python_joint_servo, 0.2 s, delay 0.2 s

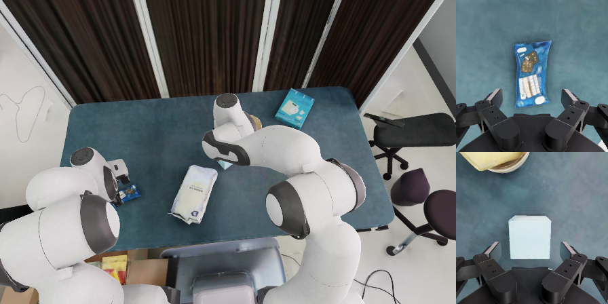R joints 0 28 22 -111 -14 136 36, 582 -29 103, 0 -1 -100, -78 -63 0, 85. L joints 4 7 16 -150 -5 157 41, 403 403 62, 0 0 -100, -88 -47 0, 85. Camera 9 -22 1179, 46 -1 -89, 0 -100 1
right.servo_j([0.008, 0.489, 0.376, -1.931, -0.252, 2.369, 0.637])
right.gripper.move(0.085)
left.servo_j([0.068, 0.126, 0.278, -2.627, -0.085, 2.744, 0.720])
left.gripper.move(0.085)

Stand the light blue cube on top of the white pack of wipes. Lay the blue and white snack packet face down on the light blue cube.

right.servo_j([0.042, 0.579, 0.335, -1.927, -0.289, 2.455, 0.663])
left.servo_j([0.111, 0.260, 0.214, -2.610, -0.191, 2.858, 0.780])
